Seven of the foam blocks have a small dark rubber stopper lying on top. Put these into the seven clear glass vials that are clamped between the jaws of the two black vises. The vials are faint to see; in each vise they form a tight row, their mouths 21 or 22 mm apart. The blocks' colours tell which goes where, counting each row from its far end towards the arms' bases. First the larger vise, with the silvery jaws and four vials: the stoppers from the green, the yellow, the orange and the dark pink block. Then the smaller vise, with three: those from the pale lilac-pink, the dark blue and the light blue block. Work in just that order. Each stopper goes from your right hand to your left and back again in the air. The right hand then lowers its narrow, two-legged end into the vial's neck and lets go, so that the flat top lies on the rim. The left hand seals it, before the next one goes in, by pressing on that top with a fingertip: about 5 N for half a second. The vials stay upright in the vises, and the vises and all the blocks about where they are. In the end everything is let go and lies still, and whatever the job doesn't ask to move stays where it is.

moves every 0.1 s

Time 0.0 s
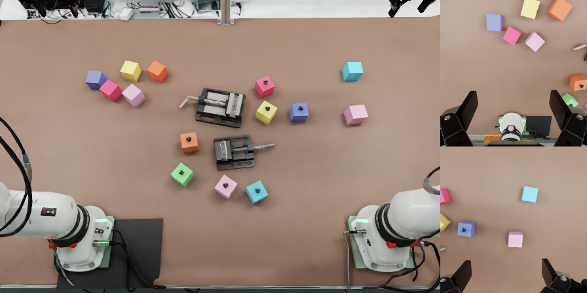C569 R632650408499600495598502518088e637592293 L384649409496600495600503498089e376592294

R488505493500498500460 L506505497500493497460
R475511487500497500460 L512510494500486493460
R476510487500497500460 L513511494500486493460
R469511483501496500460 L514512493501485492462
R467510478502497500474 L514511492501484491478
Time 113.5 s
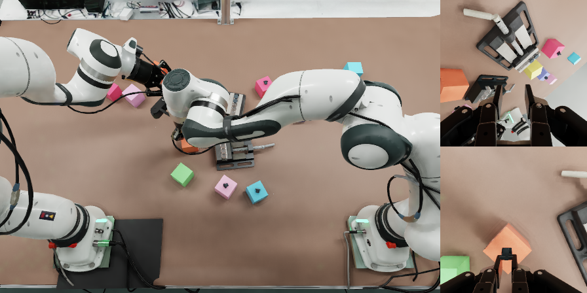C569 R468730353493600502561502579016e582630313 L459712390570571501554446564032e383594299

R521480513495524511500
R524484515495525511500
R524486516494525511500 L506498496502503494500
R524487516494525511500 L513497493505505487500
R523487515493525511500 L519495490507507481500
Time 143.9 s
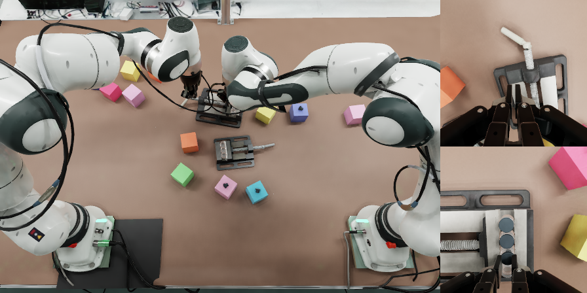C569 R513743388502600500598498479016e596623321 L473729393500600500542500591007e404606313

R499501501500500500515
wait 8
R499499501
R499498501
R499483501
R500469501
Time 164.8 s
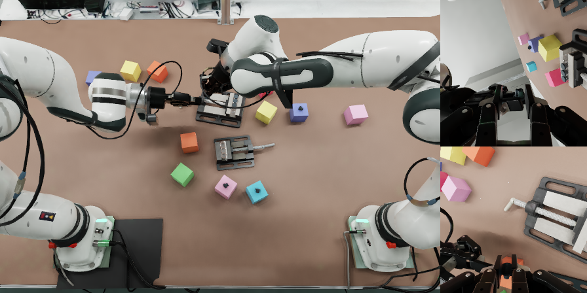C569 R486711382452588498587548512015e607612318 L482709375599517500484593534032e385600312

R499502500 L505509509
R499502500 L504506506
R499502500 L502504504
L500501502
hold
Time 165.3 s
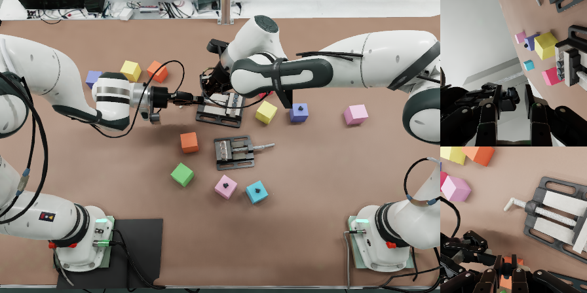C569 R486711382452588497587548512015e607612318 L483711377598518501483593534032e386601315

L498498499
L498498499
L498498499
L498498499
L498498499
L498498499
L498498499
L498498499
L503498499499500500500
L507499500
L508499500498500500500
L510500500
L512501500
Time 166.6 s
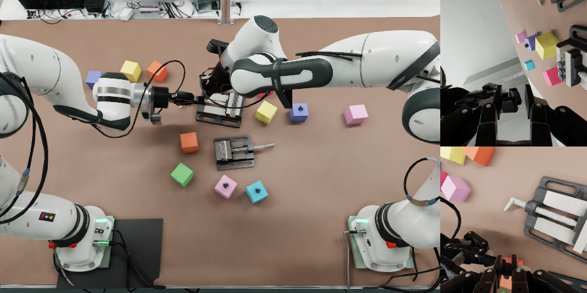C569 R486711382452588497587548512015e607612318 L484711377598517501483593534032e386601315

L513502501
L513502501
L513503501
L511503502
L510504502
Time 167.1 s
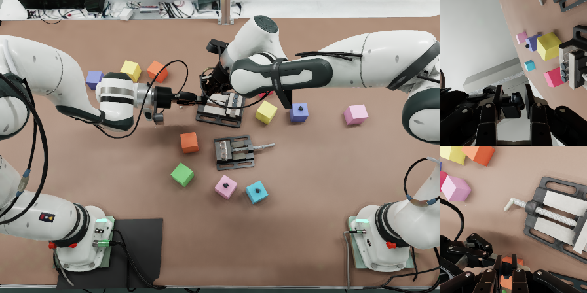C569 R486711382452588497587548512015e607612318 L486710376598518501483593534032e387601314

L509504503
L508505503
L508505503
L507505502
L507505502
L507505502
L506505502
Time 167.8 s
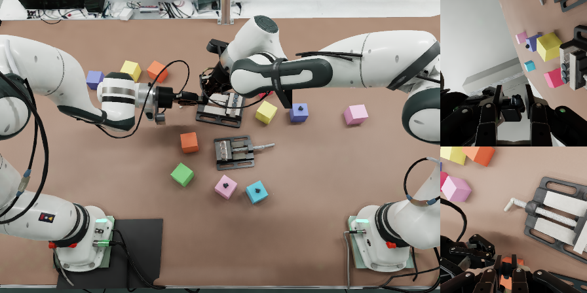C569 R486711383452588497587548512015e607612318 L488711377598518501483593533032e388602315

L505504502
L503503502
hold
hold
L499498500
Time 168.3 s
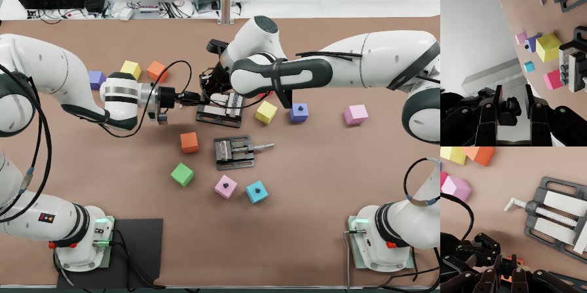C569 R486711382452588497587548512015e607612318 L489712377598518501483593532032e388603317

L498498499
L498498499
L498498499
L498498499
L498498499
L498498499
L498498499
L498498499500500500479
L498498499500500500479
L498498499500500500482
L498499499
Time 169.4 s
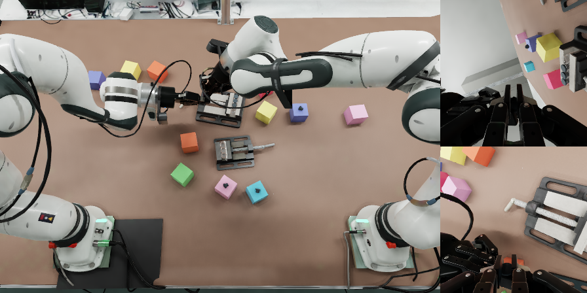C569 R486711383452588498587548512015e607612318 L489712377598517501483593532010e388603317

L498499499
L498500498
L498500498
L498500498
hold
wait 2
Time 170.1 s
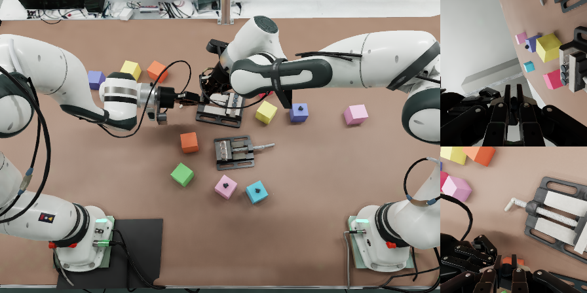C569 R486711382452588497587548512015e607612318 L489712377598518501483593532010e388603316

hold
hold
R501500500500500500515
R501500500500500500515
R501500500500500500515
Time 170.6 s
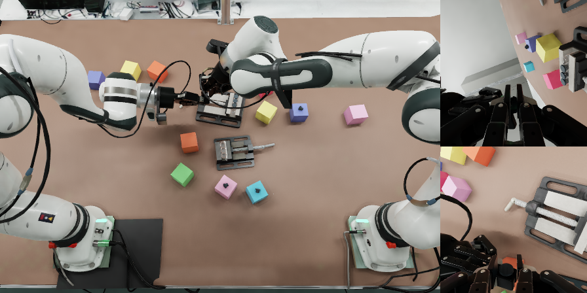C569 R486711382452588497587548512029e607612318 L489712377598518501483593532010e388603316

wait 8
R502498500
R503496500
R506490500
R509484499
R511478498
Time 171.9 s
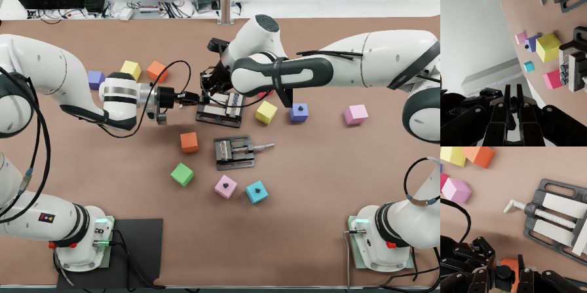C569 R487711384452588498587548512031e607612319 L489712377598518501483593532010e388603316

R513473497
R511475489499502493508 L501500500516503500500
R508478482499504486508 L501500500532506500500
R503482478499506480507 L501500500545508501500
R499484479500508477500 L501500501551509501500
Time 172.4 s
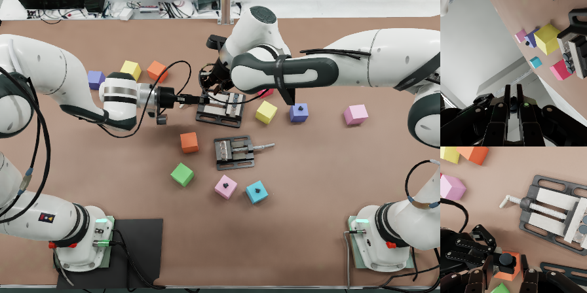C569 R488705380461592497591539510039e606609315 L489712377598518501485579559010e388603316

R497484482501509477500 L500500501553509501500
R497486486501510477500 L501500501554510501500
R499489494502509483500 L501500500554510501500
R498494502502507489500 L502500499554510501500
R499499508502505494500 L503501499554510501500
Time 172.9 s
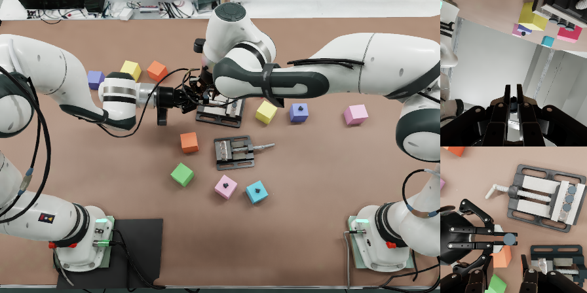C569 R487701373480598498598520503038e600610311 L488711377599517501495523597010e388603316

R501503510502504496500 L503501499554510502500
R500508510502503496500 L502501499539507501500
R499511507502503497500 L502500500523504501500
R497511504501502498500 L502500500511502501500
R497511503 L502500500505501501500
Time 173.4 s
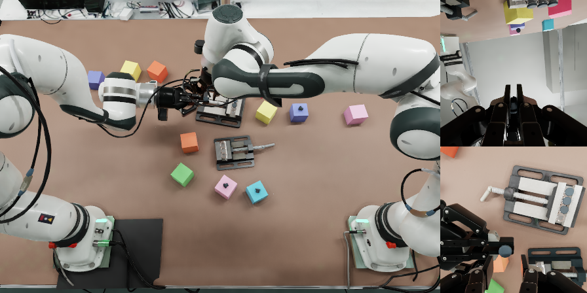C569 R488704374482598498598518502038e599612312 L488711377599517501502486599010e388603316

R496509504 L502500500503501501500
R495508504502502499500 L502500500
R495506505503502499500 L502501500
R495506505503502499500 L502501500
R494505505503502500500
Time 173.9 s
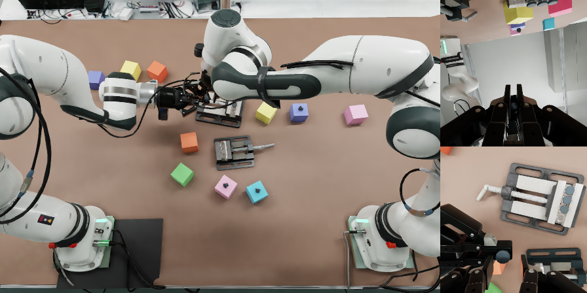C569 R488708374483599498599517502038e598613313 L489711377598517500503483599010e389602315

R494505504503502500500
R495503504503502500500 L500501502
R496502504502502500500 L500501502
R496500504502502500500 L500501502
R496499504502502500500
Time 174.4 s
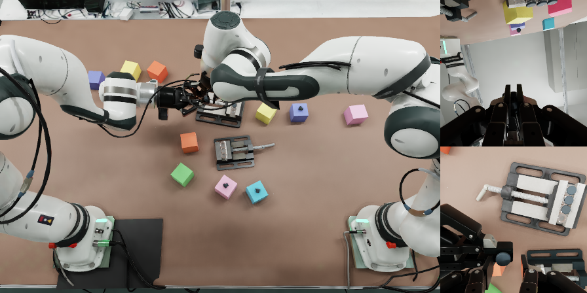C569 R488709374483599498599517502038e598614313 L489711377598518500503483599010e389602315

R496499504502502500500
R496499504502502500500
R496499504
R497500503
R498500502
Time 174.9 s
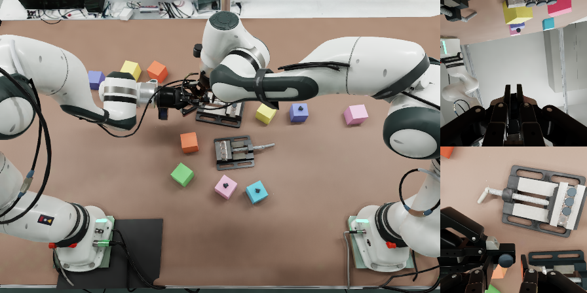C569 R487709375483599499599517501038e597614313 L489711377598518500503483599010e389602315

hold
hold
hold
hold
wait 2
R500500499500500500477
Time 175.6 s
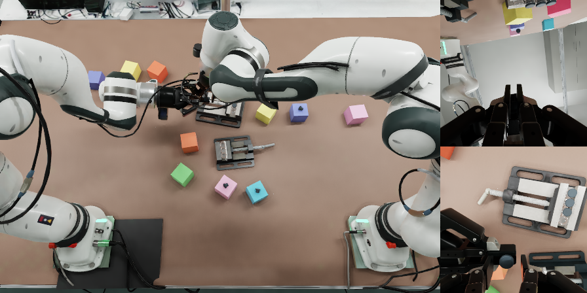C569 R487709375483599500599517501038e597614313 L489711377598518500503483598010e389602315

R500500499500500500477
R500500499500500500478
R501500499500500500493
hold
hold
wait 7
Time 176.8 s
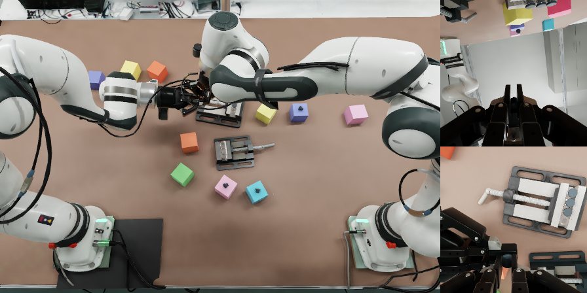C569 R486709375483599500599517501015e597614313 L489712377598518500503483599010e389603316

L500499500500500499521
L500499500500500499521
L500499500500500499519
L500499500500500499505
hold
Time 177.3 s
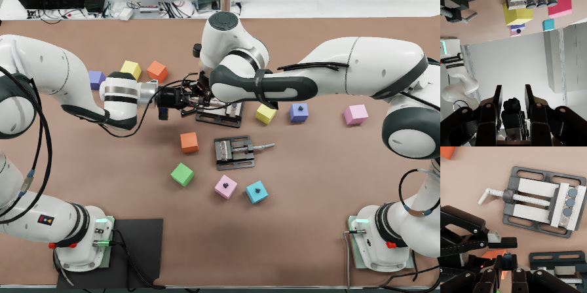C569 R486709375483599500599517501015e597614313 L489712377598518500503483599032e389603316

hold
hold
hold
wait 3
L494499500
L490498499
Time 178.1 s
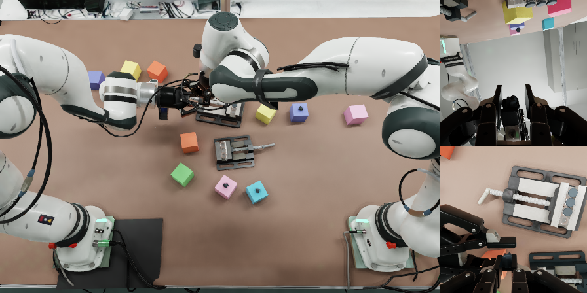C569 R486709375483599500599517501015e597614313 L489711377599517500502484599032e389603316

L476496499
L462494497
L466495494
R513507504500503497500 L461493492501500506500
R525516508499505494500 L461490489502501510500
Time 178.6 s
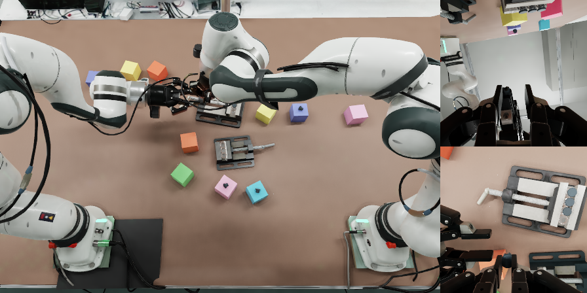C569 R487710375484599500599516499015e597614313 L479712380599517501502483599032e385602316

R536523512499507491500 L466489488503501515500
R543526515499508490500 L471490490503501519500
R542524513499508489500 L477493491504500520500
R542525512499508489500 L482496492504500521475
R541526510499508489500 L485500492503501521475
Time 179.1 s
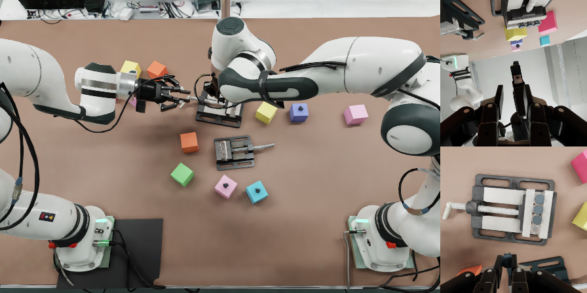C569 R501719381494600500599506489015e598615315 L471710380594535500507481598021e384597306

R540528510499508489500 L487503492503501521478
R532535508499507490500 L489505494503501520494
R523541506499506491500 L490506496503501520500
R514547504499506492500 L491506498503501520500
R505541503499504494500 L492507502504501523500
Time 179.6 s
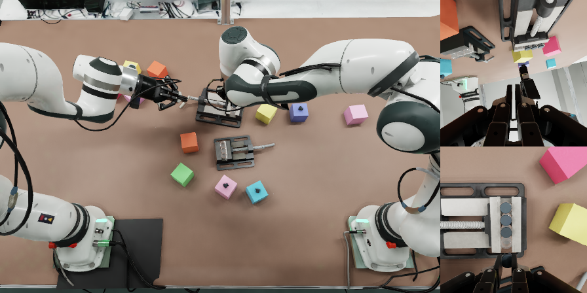C569 R513731383504600499598496480015e598616316 L467714379583555499514481597006e385594300

R498534503500502496500 L493507505505502525494
R494523504 L496507508506502526514
R492515506 L497507509506502526500
R493509506 L498507510506502526500
R493507507 L499508511505502526490
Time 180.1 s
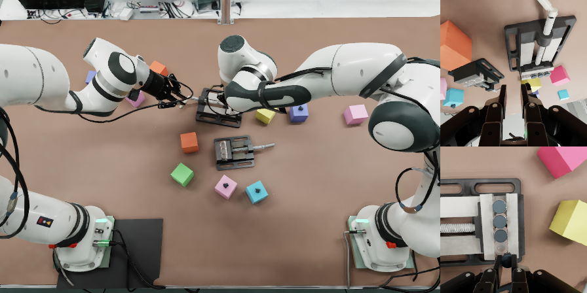C569 R513738382506600498597493478015e596619318 L465719381560580497525484595020e387594299

R493506507 L500509512505503525486
R493506507 L501511514505503525488
R493506506 L502513516505503524500
R493506506 L503514517505503524500
R493506506 L505510516504502516500
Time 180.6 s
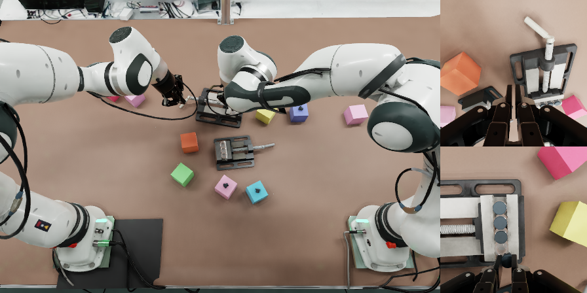C569 R513738382507600499597493478015e595619318 L463724383531595498535490593006e390596301

R493505505 L506508514503502515494
R495504504 L504507512502503514514
R498501503 L502505511502503515500
L503504511502503515500
R502498499 L504504510502502515490
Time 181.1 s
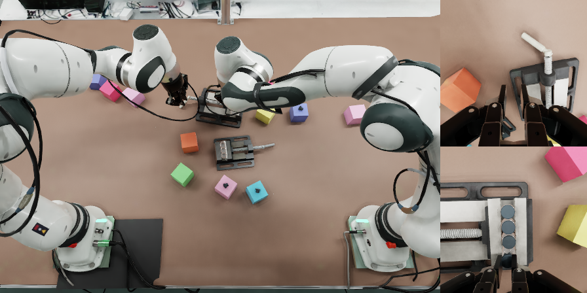C569 R511740384506600500597494478015e594622319 L463728385514599499539495592021e394598306

R503497498 L504504510502502515486
R503498497 L505503510501502512488
R503498497 L506501509501502508500
R503498497 L505498508502501504500
R502497498 L504497507502501502500
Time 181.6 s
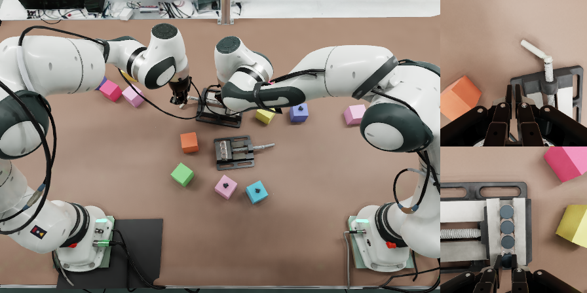C569 R511740384507600499597493478015e594622319 L463731387502600498541501591007e399601309

R502497498 L503495505502500502500
R501497498 L503494504502500502500
R501497498 L503494503
R501497499 L503496501
R501497499 L501498500
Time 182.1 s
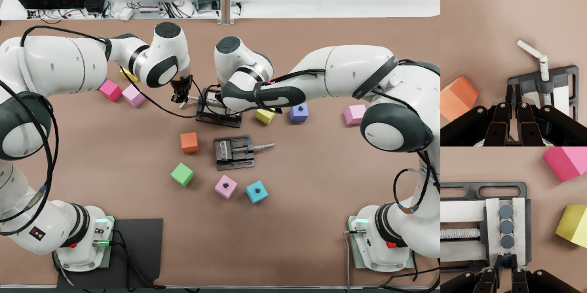C569 R512740384507600499597493478015e594622319 L464729388500600500542500591007e399602309

R501498498
R501499498
R501500498
R501501498
R502501499
R502501499
R502501499
R502501499
hold
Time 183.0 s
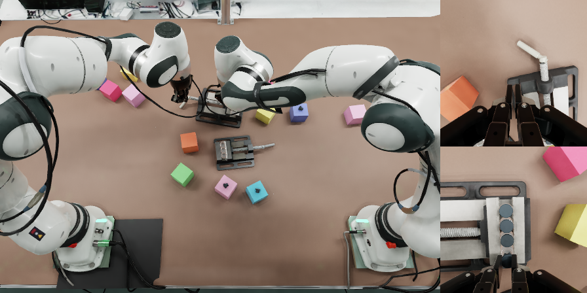C569 R512739383507600499597493479015e594621319 L464729388500600500541501591007e400602309

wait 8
R498503500
R497504499499500499500
R497505499
R497506499
R497506500
R497507500
R497507500
R497507500
R497507500
R497507500
R497507500
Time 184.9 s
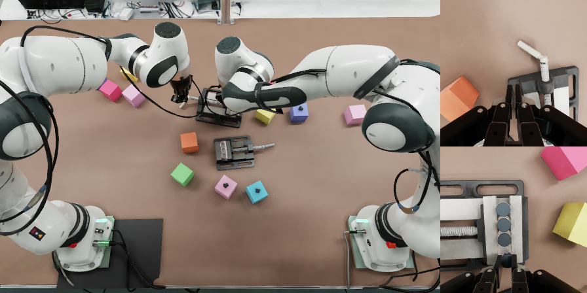C569 R512740383508600499597492479015e594621319 L464730388500600499541501591007e399602309

R496506501
R496504501
R495502503
R496500503
R497500503
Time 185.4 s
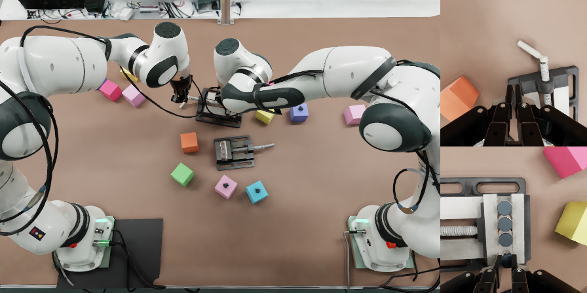C569 R512741383508600498597492479015e593622319 L464729388500600499541501591007e399602309

R499500502
hold
hold
R501500500
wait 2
R501501500
hold
R501502500
R501502500
R501503500
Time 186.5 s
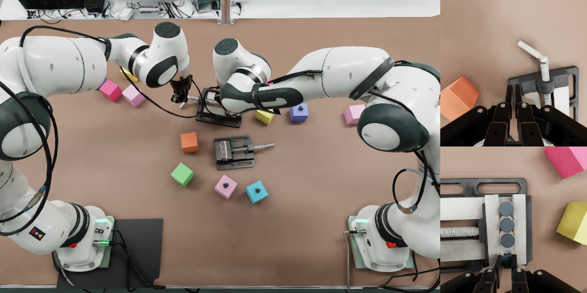C569 R511742383508600498597491478015e593623319 L464729388500600499541501591007e399601309

R501503500
R500502500
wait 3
R500501501
R500502502
R500503502
R500503502
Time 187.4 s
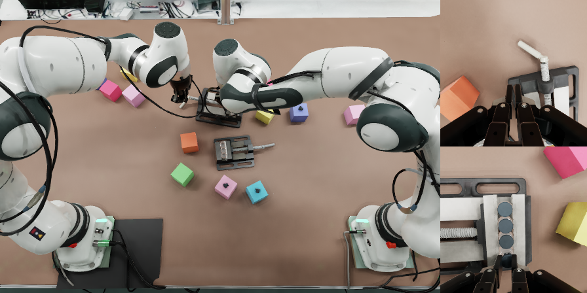C569 R512742383509600498597491478015e593623320 L464729388500600499541501591007e399601309

R499502502501500501515
R499502502501500501515
R499502502501500501514
R499502501
hold
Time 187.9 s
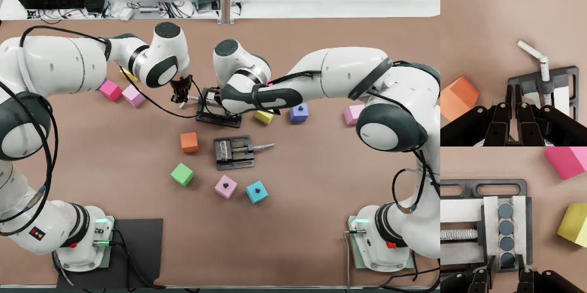C569 R511743383508600498597491478030e592624320 L464729388500600499541501591007e399601309

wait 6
R501499499
R501498499
R501483499
R501468499
R501467499
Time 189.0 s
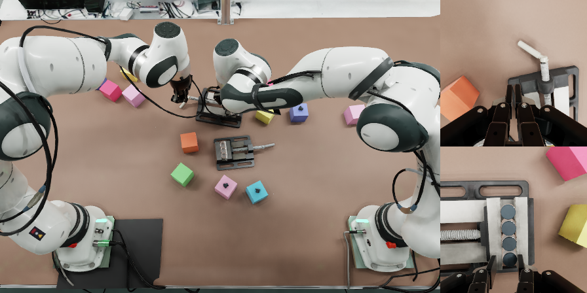C569 R511741384507600500597493478030e593623319 L464729388500600500541501591007e399601309

R501459489500504499500
R501456479499509499500
R501458473499511499500
R501467460498512499500
R502478450498512499500
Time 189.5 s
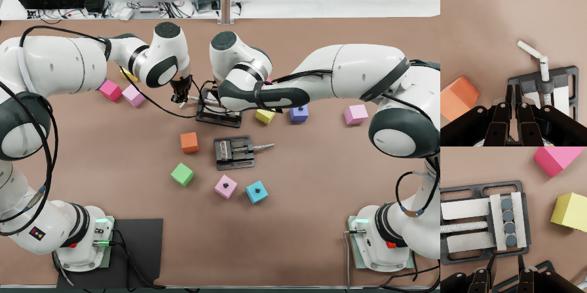C569 R509729380508600502594493468030e594617314 L464729388500600500541500591007e399601309

R502486442497513499500
R504491452497510500500
R502492453497511501500 L510501499
R501492453498512502500 L521501499
R500492449498513502500 L530501498
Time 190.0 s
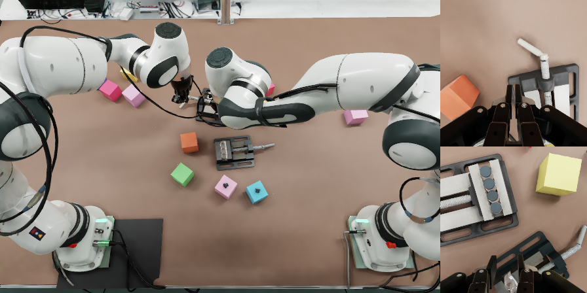C569 R508728366510600502590492456030e595612308 L465729388500600500542500591007e399601309

R500492457498510502500 L528501500
R500491455498510502500 L536502501
R500491453498511502500 L541504502
R499491448498513502500 L547504502
R500491457498510502500 L538505502
